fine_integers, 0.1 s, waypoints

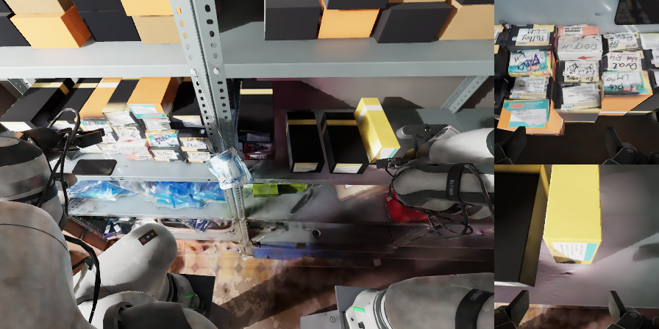R 421 -386 79, 50 2 -87, 5 -100 1, 89. L 350 520 278, 84 -1 -54, 0 100 0, 89. Camera -46 39 711, 58 7 -81, 8 -100 -4
42112,-38648,7948,-30342,-844,-8049,8903,34981,52040,27829,18,21443,-79,8920

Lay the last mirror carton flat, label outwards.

42320,-39076,7628,-30169,-677,-8032,8920,34982,52039,27828,18,21443,-79,8920
